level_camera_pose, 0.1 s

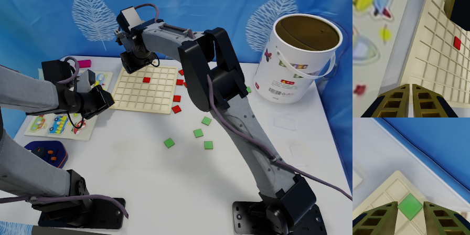R -171 530 580, -36 82 44, 79 1 62, 32. L -238 535 416, 35 74 57, 84 -52 17, 2. Camera 555, -3 84 55, 100 4 0
R457632395464582544579501562032 L441634354535574557584448517002

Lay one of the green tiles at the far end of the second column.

R457632395464582544579501562027 L440635353535575556584448518002
